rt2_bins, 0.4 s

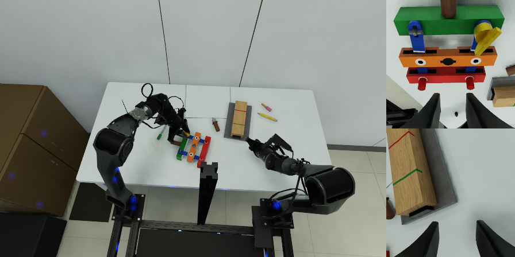R 274 -239 78, 66 11 -74, -40 -79 -47, 37. L 289 81 144, -13 -48 -87, 96 -27 0, 25. Camera -179 21 1016, 49 3 -87, 4 -100 -1

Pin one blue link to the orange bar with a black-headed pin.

0 126 96 114 94 124 98 161 128 128 128 128 128 128 190
